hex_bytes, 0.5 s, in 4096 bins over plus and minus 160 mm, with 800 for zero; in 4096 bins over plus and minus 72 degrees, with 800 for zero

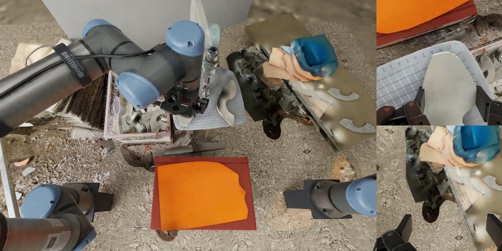R 678 436 394, -5 87 49, 100 2 6, 88. L -7 557 293, -1 100 0, -96 -1 29, 61. Camera 967, 0 92 40, 100 0 0

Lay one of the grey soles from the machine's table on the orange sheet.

7ACB36C3A8B175368471FAAA7196A6805803706C3B
